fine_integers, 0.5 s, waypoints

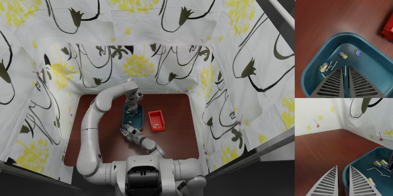R 402 148 65, 63 63 -46, 73 -67 9, 26. L 547 67 43, 0 -1 -100, -81 -58 0, 11. Camera -135 -3 1289, 55 -4 -83, -5 -100 1
40176,14785,6465,-21856,-10333,-13939,2561,54704,6723,4282,27929,-14316,92,1127

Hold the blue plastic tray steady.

40225,14471,6112,-21953,-10283,-13860,1420,54459,6829,4039,27933,-14325,4,1233
